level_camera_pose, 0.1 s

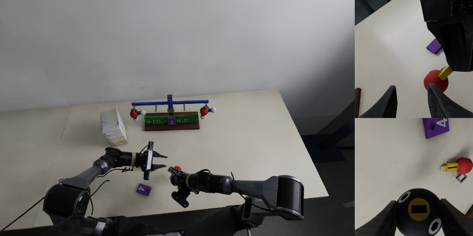R -29 857 242, -48 84 27, -71 -55 45, 46. L -85 809 314, 88 47 10, -14 45 -88, 33. Camera 983, -2 83 56, 100 3 0
R493714311452584527429445545046 L479702328588547510486545412033

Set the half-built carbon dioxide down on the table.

R494720310462587532418452531000 L479702328588547510486545412034
